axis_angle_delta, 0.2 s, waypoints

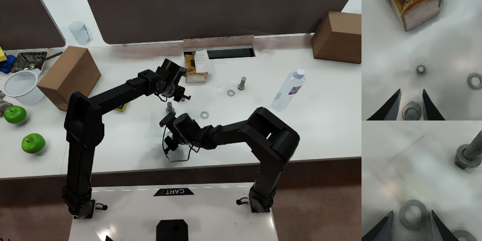R 275 -2 12, 46 48 -75, 73 -69 0, 49. L 432 -26 87, 46 -28 -85, -52 -85 0, 27. Camera -130 -44 832, 50 0 -87, -3 -100 -2

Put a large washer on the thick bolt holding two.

right position: -0.1 -0.2 -0.2; rotation: -0.81 0.58 0.11 0.6; gripper: 4.5
left position: -0.1 3.6 0.8; rotation: -0.30 -0.43 0.85 3.8
